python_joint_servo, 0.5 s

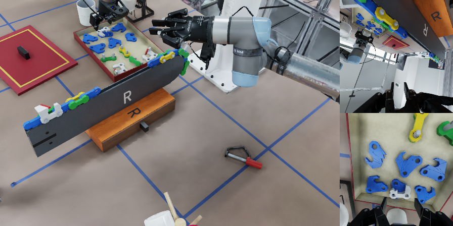R joints 25 -101 120 -84 100 -28, 289 -489 46, 3 -31 -95, 99 10 0, 74. L joints -19 -115 -107 -167 -72 149, 400 -1 349, 55 -82 -19, 78 58 -25, 30. Camera 936 621 904, -47 -46 -75, -75 66 7
right.servo_j([0.436, -1.766, 2.096, -1.464, 1.739, -0.491])
right.gripper.move(0.074)
left.servo_j([-0.330, -2.007, -1.869, -2.908, -1.256, 2.597])
left.gripper.move(0.030)

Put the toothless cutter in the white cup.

right.servo_j([0.425, -1.763, 2.049, -1.418, 1.734, -0.482])
right.gripper.move(0.075)
left.servo_j([-0.331, -2.007, -1.869, -2.908, -1.256, 2.598])
